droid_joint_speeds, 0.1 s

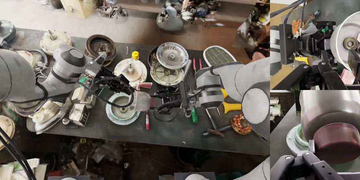R joints -5 26 -1 -139 82 98 16, 411 -100 103, 0 98 -19, 100 0 0, 61. L joints 27 17 -40 -128 -57 111 40, 430 7 208, -33 -83 -44, 5 45 -89, 32. Camera 131 9 859, 42 -3 -91, -2 -100 3

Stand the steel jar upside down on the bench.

[0.00, 0.00, 0.00, 0.00, 0.00, 0.00, 0.00, 0.76, 0.20, -0.32, 0.09, 0.15, 0.09, -0.51, -0.18, 0.63]
